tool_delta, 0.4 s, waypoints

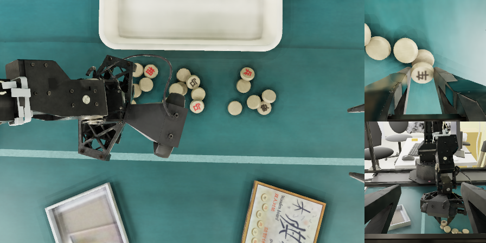R 185 532 7, -100 -7 2, 2 1 100, 61. L -119 843 64, 0 100 0, -28 0 -96, 21. Camera 863, -1 100 5, 100 1 0

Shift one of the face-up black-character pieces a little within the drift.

R500500500 L491500475500500498489
